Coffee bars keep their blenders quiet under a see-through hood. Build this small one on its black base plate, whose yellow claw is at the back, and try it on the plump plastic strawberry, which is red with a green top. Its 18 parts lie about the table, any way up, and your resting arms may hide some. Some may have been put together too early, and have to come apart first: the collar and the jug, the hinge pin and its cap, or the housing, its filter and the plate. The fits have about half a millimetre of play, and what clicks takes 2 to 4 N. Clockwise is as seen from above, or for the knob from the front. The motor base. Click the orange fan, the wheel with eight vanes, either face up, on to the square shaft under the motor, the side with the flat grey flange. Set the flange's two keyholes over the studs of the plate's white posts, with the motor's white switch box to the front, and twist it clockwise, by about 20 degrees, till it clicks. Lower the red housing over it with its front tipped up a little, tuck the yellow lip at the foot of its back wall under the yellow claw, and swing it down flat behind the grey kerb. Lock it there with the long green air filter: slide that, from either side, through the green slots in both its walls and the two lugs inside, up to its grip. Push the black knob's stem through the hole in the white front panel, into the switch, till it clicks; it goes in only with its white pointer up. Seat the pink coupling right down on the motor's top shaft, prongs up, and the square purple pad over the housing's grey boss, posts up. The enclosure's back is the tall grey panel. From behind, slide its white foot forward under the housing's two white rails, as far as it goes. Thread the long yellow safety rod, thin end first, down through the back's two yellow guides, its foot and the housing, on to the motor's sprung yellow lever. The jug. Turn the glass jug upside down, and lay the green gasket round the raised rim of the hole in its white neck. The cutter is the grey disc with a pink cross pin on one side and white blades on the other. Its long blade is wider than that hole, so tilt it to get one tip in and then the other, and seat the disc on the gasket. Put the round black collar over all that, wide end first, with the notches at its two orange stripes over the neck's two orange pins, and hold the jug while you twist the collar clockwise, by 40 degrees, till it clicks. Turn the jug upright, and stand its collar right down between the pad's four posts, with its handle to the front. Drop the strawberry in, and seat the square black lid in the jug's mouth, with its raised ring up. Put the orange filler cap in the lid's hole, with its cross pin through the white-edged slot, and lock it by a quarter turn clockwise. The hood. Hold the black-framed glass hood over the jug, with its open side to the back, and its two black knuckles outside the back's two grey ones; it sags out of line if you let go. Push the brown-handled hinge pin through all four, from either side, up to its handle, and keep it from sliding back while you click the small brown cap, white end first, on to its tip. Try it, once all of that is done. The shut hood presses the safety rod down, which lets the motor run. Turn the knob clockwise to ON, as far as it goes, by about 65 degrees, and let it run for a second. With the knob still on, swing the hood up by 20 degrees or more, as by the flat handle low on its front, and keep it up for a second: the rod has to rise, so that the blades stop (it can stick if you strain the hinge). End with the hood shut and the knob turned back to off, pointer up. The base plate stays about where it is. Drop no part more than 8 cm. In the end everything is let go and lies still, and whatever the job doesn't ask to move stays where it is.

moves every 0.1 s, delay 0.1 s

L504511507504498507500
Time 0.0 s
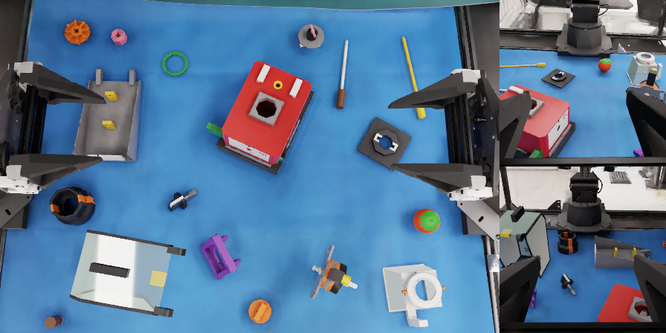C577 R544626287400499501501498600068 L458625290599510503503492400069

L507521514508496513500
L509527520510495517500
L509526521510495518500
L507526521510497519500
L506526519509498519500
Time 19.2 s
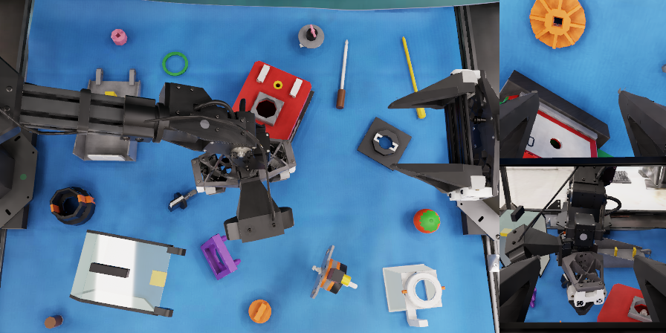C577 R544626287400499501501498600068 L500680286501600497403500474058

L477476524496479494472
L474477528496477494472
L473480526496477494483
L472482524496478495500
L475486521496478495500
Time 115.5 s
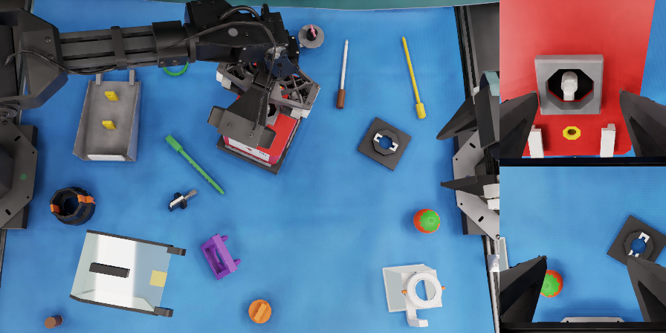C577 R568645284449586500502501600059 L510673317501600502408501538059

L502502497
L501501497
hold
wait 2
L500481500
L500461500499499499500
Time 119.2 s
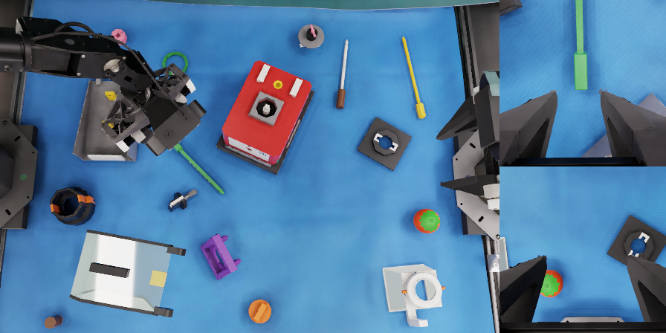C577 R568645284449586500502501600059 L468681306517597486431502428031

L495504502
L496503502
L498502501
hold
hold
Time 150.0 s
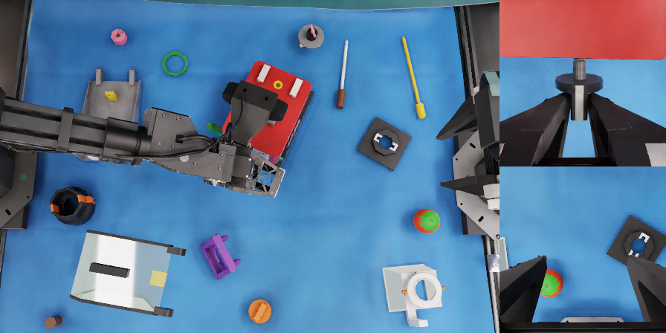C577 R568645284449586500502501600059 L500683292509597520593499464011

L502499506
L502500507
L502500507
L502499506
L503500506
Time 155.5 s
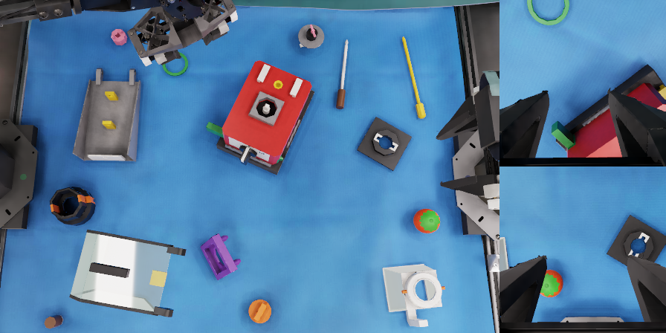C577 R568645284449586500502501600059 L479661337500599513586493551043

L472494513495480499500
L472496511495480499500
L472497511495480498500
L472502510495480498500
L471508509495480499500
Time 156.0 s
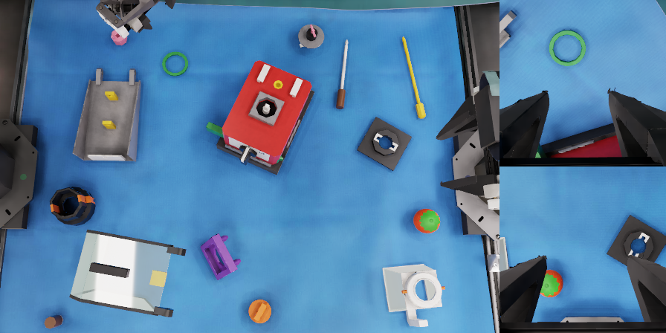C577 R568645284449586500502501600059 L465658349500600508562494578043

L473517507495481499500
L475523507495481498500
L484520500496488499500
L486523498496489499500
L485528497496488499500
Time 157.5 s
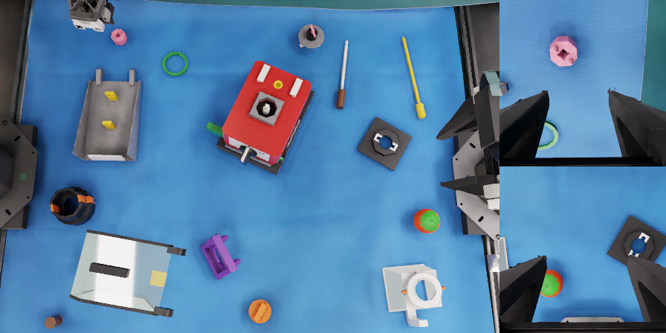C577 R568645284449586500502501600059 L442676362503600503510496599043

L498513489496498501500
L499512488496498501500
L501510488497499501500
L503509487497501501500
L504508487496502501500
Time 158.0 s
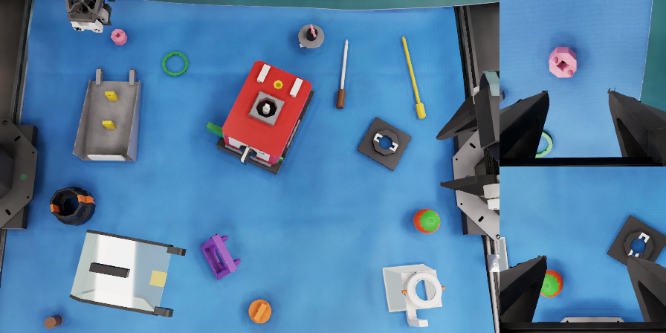C577 R568645284449586500502501600059 L440678362503600503505497600043

L504507487496502501500
L504507488497502501500
L504507488497502501500
L504505489497502500500
L504503491
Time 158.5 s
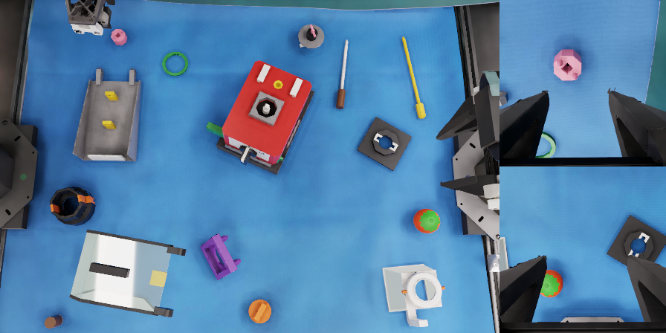C577 R568645284449586500502501600059 L440680361502600501505499600043

L503502495
L501501498
hold
hold
hold
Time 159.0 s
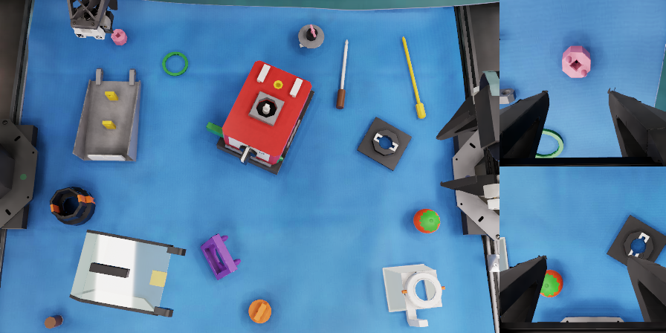C577 R568645284449586500502501600059 L440680359502600500506500600043

L500511499
L499520499
L500523500
L501520501
L501516501501501499500
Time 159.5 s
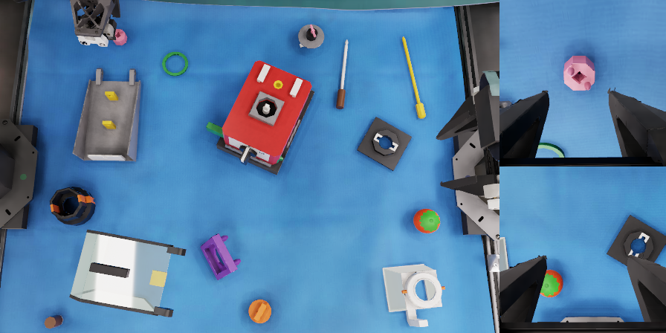C577 R568645284449586500501501600059 L440686359502600499506501600043

L501513500
L500510501
L500507500
L501505501
L500507501
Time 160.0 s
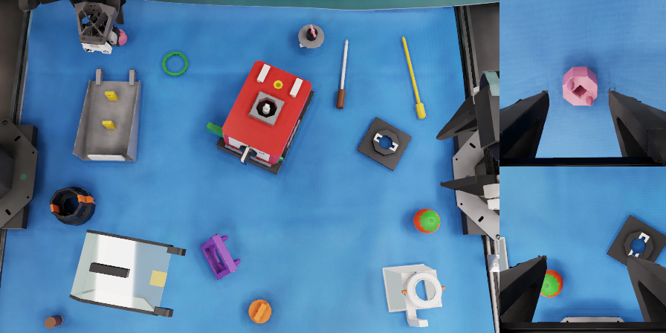C577 R568645284449586500501501600059 L440691359503600500507500600043

L501508501
L500507501
L500504501
hold
hold
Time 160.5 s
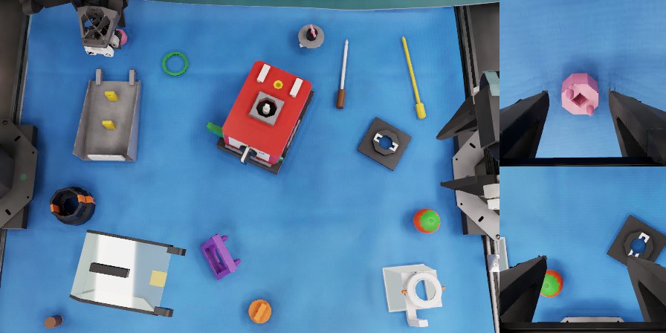C577 R568645284449586500501501600059 L440694359503600500507500600043

hold
hold
L500500501500500500460
L500500501500500500460
L500500500500500500471
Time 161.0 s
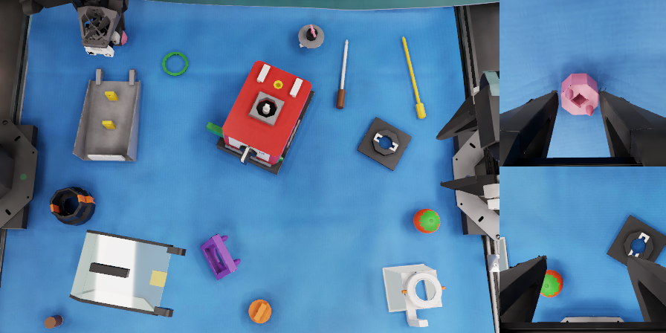C577 R568645284449586500501501600059 L440694359503600500507500600027

L500499501500500500475
L500500501500500500475
L500500500500500500475
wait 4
L508485501500503500490
L516471501500506500490
L530469500501511500490
L539473499501514499490
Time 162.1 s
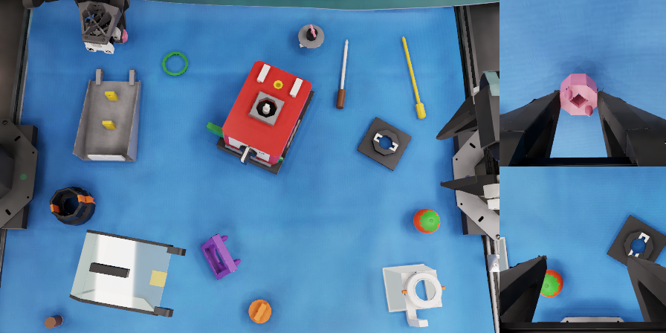C577 R568645284449586500501501600059 L443690359502600498511502599025

L544479498501516498490
L530488498501510499490
L529489497501510499490
L534487494501512499490
L540485492501515499490
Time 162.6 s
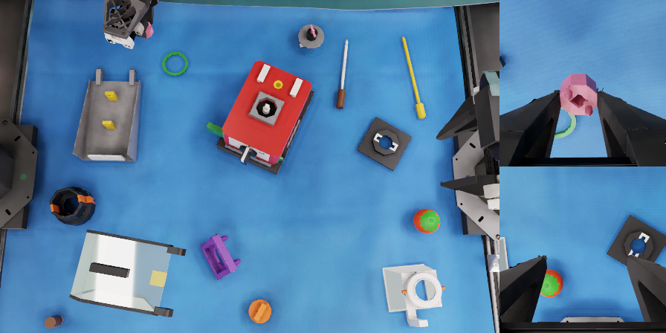C577 R568645284449586500501501600059 L457684357502600498529501596025

L530489494501510499490
L529489492501510499490
L533487490501512499490
L540484486501514498490
L530488488501510498490
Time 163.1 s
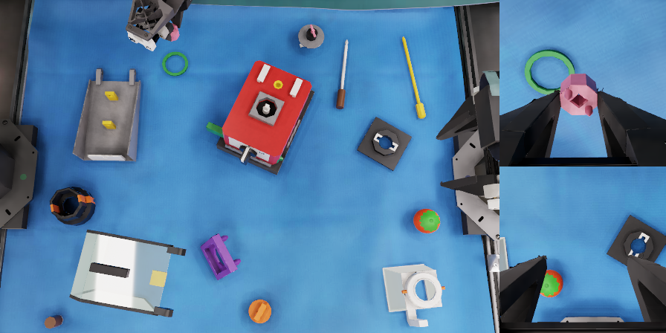C577 R568645284449586500501501600059 L470680353501600498546501589025

L529487487500510498490
L531486486500512499490
L537483482501514499490
L529487485501511498490
L527487482501511498490
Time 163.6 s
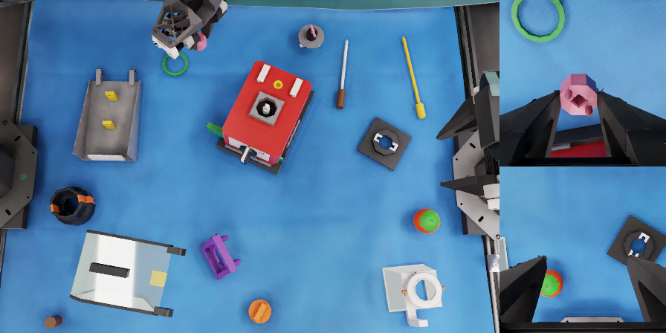C577 R568645284449586500501501600059 L483676346501600497562502579025

L529485481501512498490
L534482477501514498490
L527485481501511498490
L525486479501510498490
L527485476501512498490
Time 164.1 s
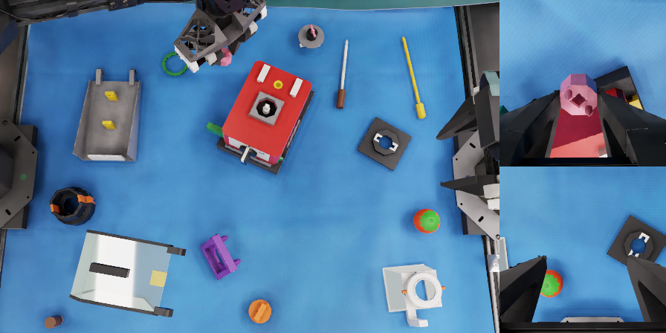C577 R568645284449586500501501600059 L493673337501600496574502567025

L530482472501514498490
L524485476501511498490
L522485476500510498490
L521485477500510498490
L520485478501510497490
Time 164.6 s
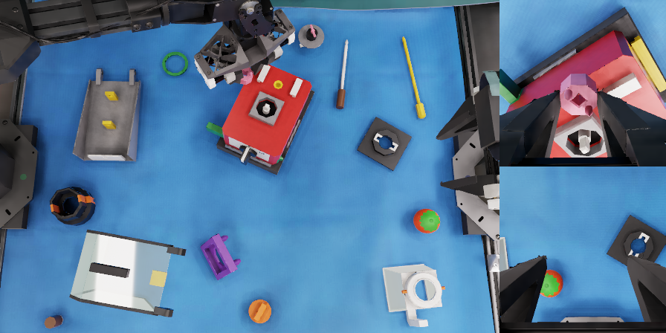C577 R568645284449586500501501600059 L502669327500600496585503553025

L518485478501509497490
L515486483501507497490
L512487487500506498490
L510488489501505498490
L509489490501504498490
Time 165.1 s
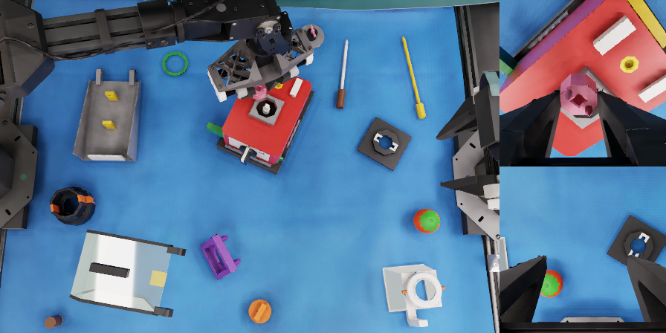C577 R568645284449586500501501600059 L507667320499600496590503543025

L509489491501504497490
L509489491501504497490
L508489492501503497490
L508489491501503497490
L507490493500503498490
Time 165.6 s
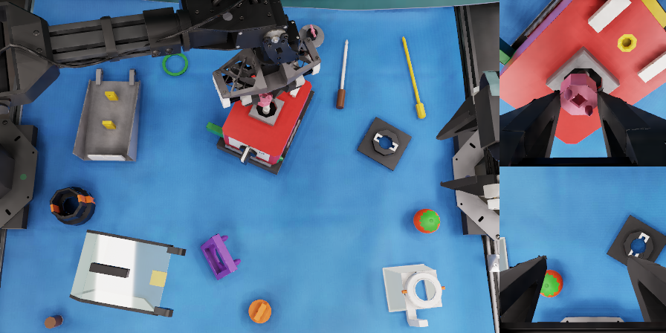C577 R568645284449586500501501600059 L509666316499600496592502539025

L506490496
L505491498
L504491499501500497490
L504491499501500497490
L504491499501500497490
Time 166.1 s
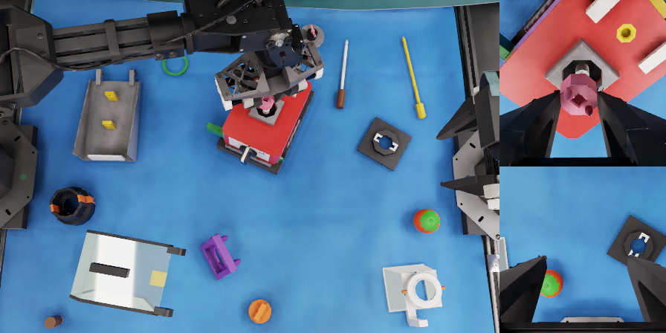C577 R568645284449586500501501600059 L510666315499600495593503537025

L503491499
L502492500
L502493500
L501493500
L500495500
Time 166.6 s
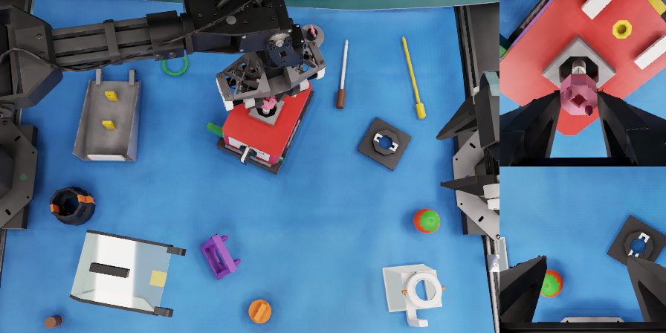C577 R568645284449586500501501600059 L511665315500600496593501537025

L500497500
hold
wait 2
L500503500
L500506500
L500509500
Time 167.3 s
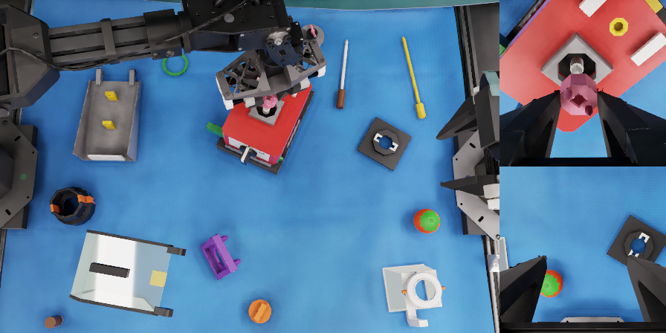C577 R568645284449586500501501600059 L511664315502600496593500537025

L499509499
L498508499
L497507499
L497507499
L497507499
L497507499
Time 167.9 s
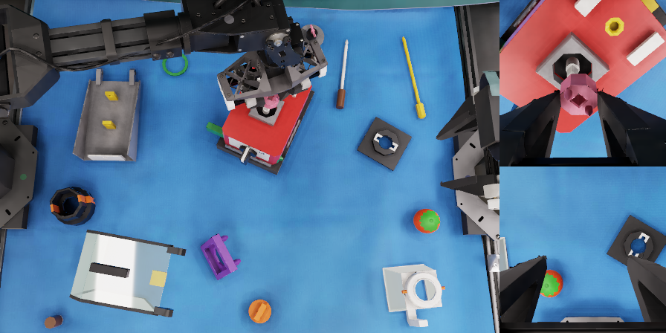C577 R568645284449586500501501600059 L512664315503600496593499537025

L498506499
L499505499
L499503499
L499503500
L500502500
L500502500
L500502500
L500502500
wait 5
L500502500
L500504500
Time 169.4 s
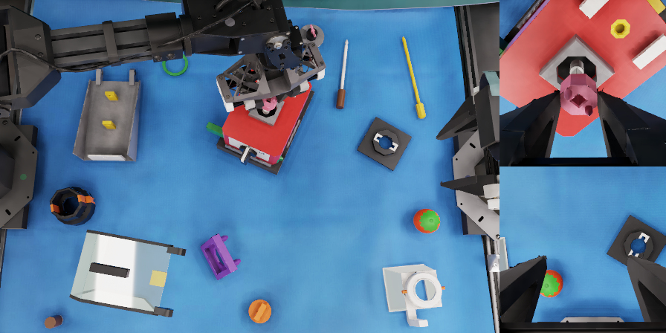C577 R568645284449586500501501600059 L511666315501600496593500537025

L500505500
L499506500
L500503500
hold
hold
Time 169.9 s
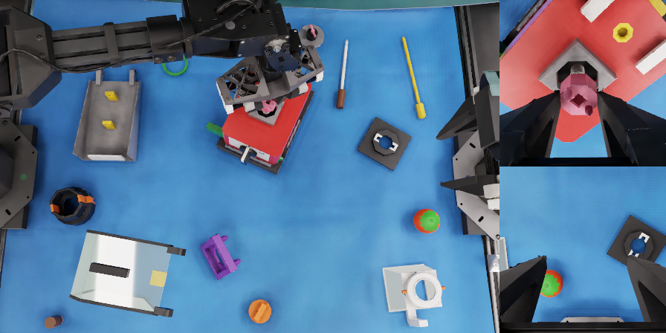C577 R568645284449586500501501600059 L511668315501600496593500537025

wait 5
L500501500
L500502500
L500504500
L500505500
L499505500
L499505499
L499506499
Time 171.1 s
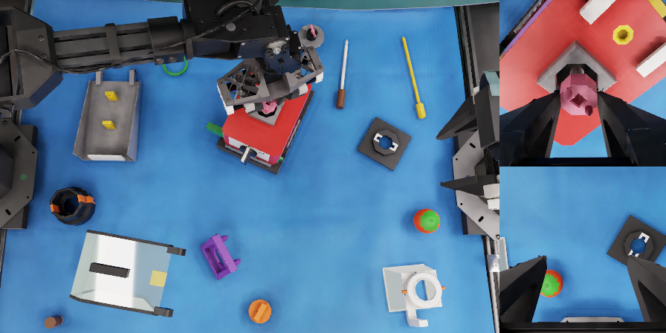C577 R568645284449586500501501600059 L511669315501600496593500538025

L500506499
L500500500
L500500500
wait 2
L501500500
L501502500
L501503500
L500504500
L500505500
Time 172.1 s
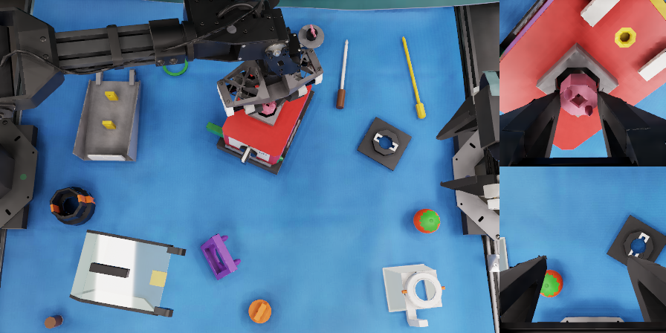C577 R568645284449586500501501600059 L511670315501600496593500538025

L500506500
L500505499
L500506499
L500505499
L500503499
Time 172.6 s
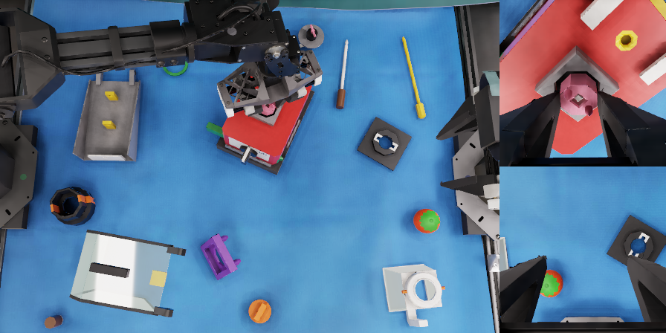C577 R568645284449586500501501600059 L511671315501600496593500538025

L500503499
L500503499
L500503499
L500503499
L500503499
hold
L500503499
L500503499
L500503500
L500503500500500500514
L500502499500500500512
L500503499500500500510
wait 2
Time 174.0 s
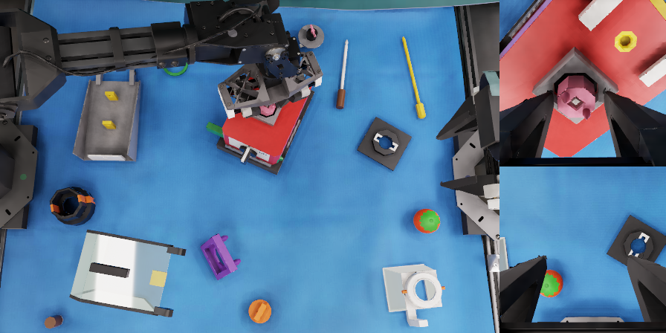C577 R568645284449586500501501600059 L511672315502600496593500538036

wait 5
L499481500
L499462501
L500461486496499500500
L500467472493497500500
L501477474495498499500
L500487470494498500500
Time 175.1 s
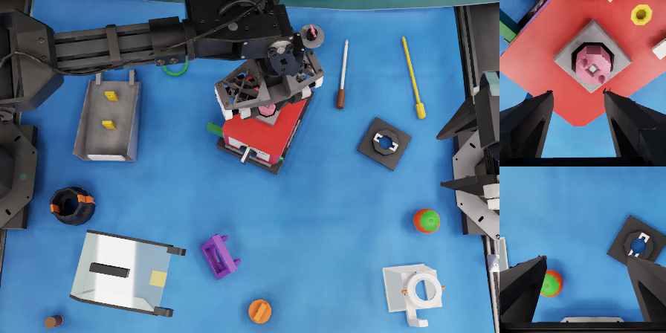C577 R568645284449586500501501600059 L509666309497600491592507539036

L499493467493497501500
L496498463491496502500
L493501460491496503500
L492502459491496504500
L492500459491495504500
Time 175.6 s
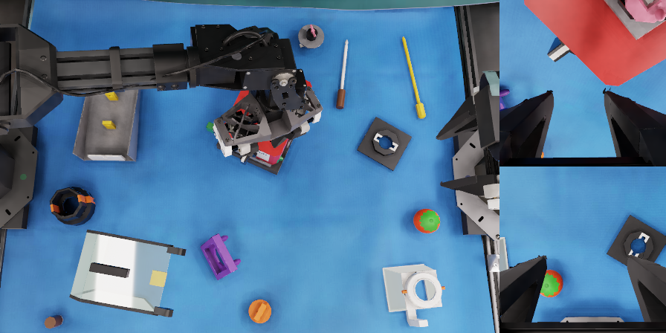C577 R568645284449586500501501600059 L508668294492597479589517542036

L490499460491495504495
L489499460491495505495
L489499460491495506500
L488498463492495506500
L488498468493496505500
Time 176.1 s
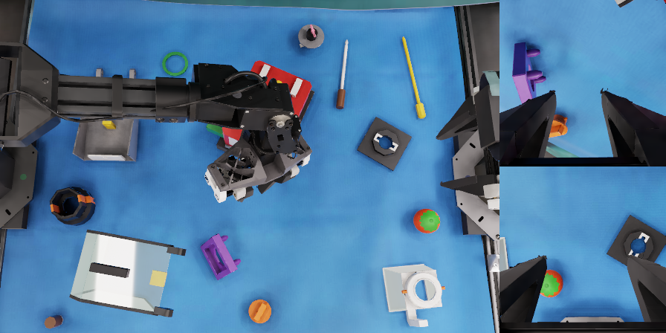C577 R568645284449586500501501600059 L503671276484593466584531545032

L490497473494496505500
L493495478495496503500
L495494484496497502500
L496494488496497502500
L496493489497497501500
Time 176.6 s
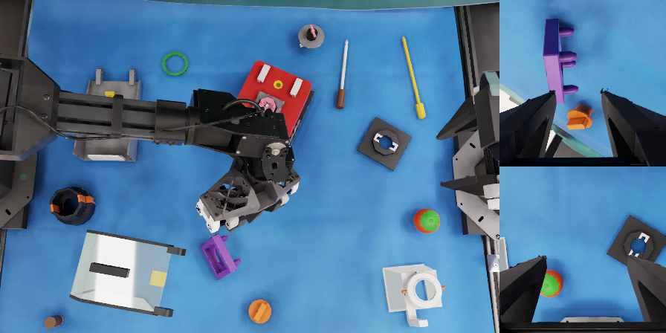C577 R568645284449586500501501600059 L498673266478589459580540545032

L496493490497498501500
L497493490498498501500
L498492491498498501500
L498493491498498501500
L497493492498498501500
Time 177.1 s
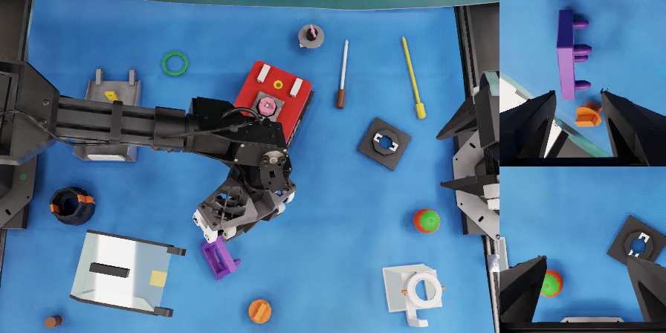C577 R568645284449586500501501600059 L497673262476587457577544546032

L498494495
L499493498
L500492499
L501492499
L501492499
L501492499
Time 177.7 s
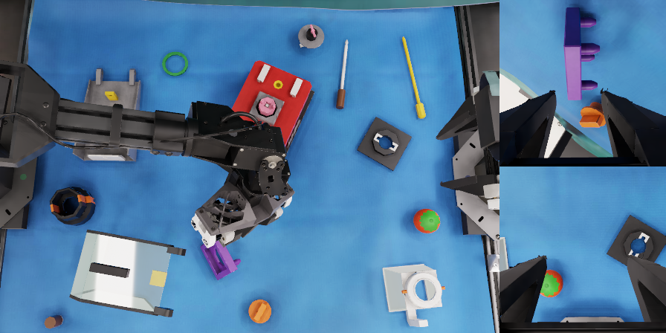C577 R568645284449586500501501600059 L496674261475586456577545546032

L501493500
L501495500
L501498500
hold
hold
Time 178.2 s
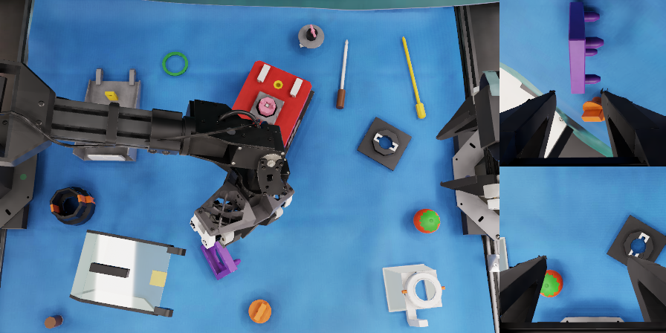C577 R568645284449586500501501600059 L496672261476586455576545546032

L498509496
L496516492
L494520489
L495514491
L496513492
L495514493
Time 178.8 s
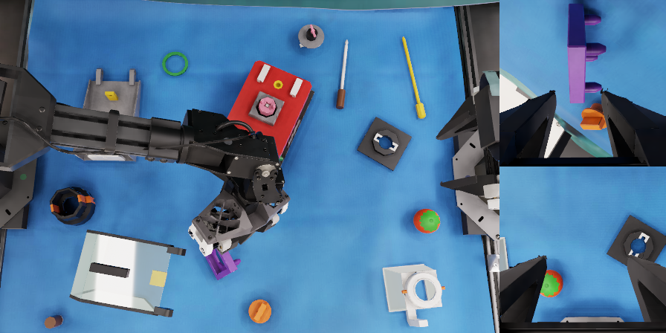C577 R568645284449586500501501600059 L495676258477586455576545547032

L495515493
L495514493
L496511495
L496511496
L496513496
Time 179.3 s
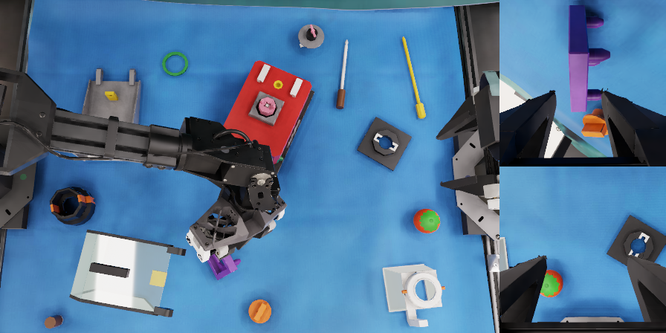C577 R568645284449586500501501600059 L494679256478586455576544547032

L496514495
L496514495
L496513496
L496511498
L496511498
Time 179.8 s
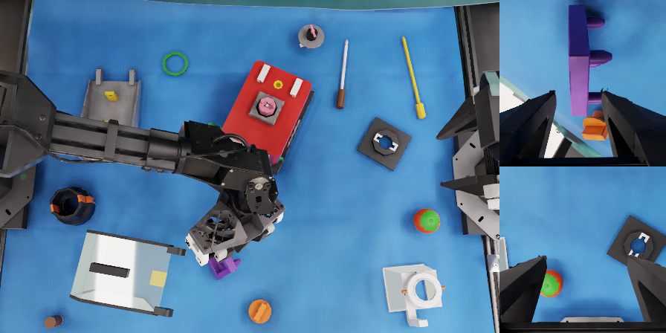C577 R568645284449586500501501600059 L494681255479587455577544547032

L497510498
L497510498
L497507499
L498504499
L499502500
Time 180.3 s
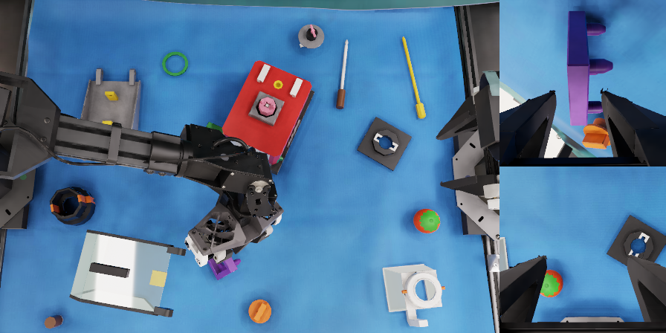C577 R568645284449586500501501600059 L493683255477586455576545546032

hold
hold
L500501500499500501468
L500501500499500501468
L500499500500500500482
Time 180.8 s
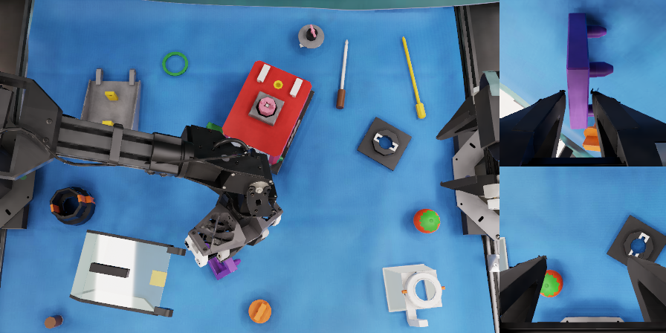C577 R568645284449586500501501600059 L493683255476586455576545546016

L501499501500500500487
L501499501500500500487
L501499501500500500487
L501499501
L502499501
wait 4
R496500499495506499508 L501486506502499497490
R492501499491512497508 L502473513505499495490
R493499500492510498505 L502473511504499495490
R491497501491511498500 L502474521507498491490
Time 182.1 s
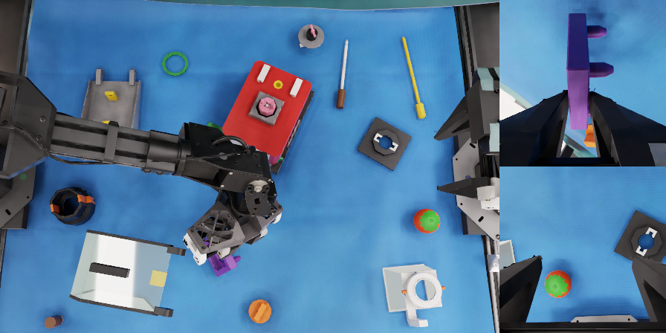C577 R568646283451587498509507599066 L493680256477588457577543547013

R489496500489514498500 L504476532511497488490
R491496500491512499500 L503481528510496490490
R490496501491512499500 L501482531510496489490
R488495501490513499500 L500482535512497488490
R490496502492511499500 L500484529510497489490
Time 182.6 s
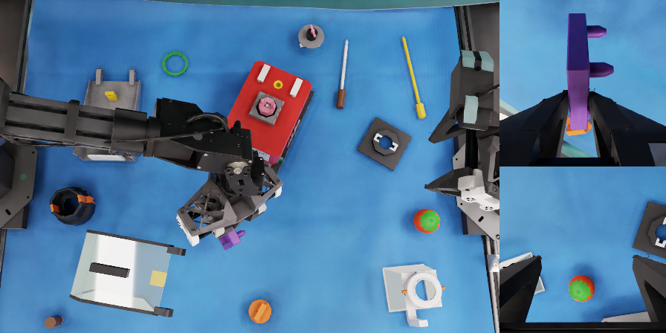C577 R564646283454589494526520594067 L494672266492595469581524553013

R489496502491512499500 L499483532511497489490
R488496501489513499500 L498481535512498488490
R490495502491511499500 L499483530510498489490
R489495503492512500500 L498481531510498489490
R487495503490514499500 L497480534512499488490
